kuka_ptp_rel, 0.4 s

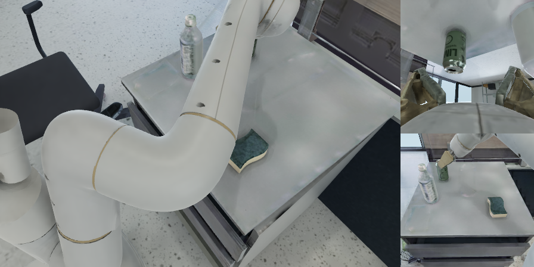R joints 20 16 11 65 15 61 -209, 667 55 165, 39 54 -75, -82 58 -1, 114. Camera 170 -408 669, 34 45 -83, 80 -61 0

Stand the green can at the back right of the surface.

PTP_REL {A1 0.84, A2 6.74, A3 -2.56, A4 -8.48, A5 2.59, A6 3.76, A7 -4.47}
GRIP(114.6)
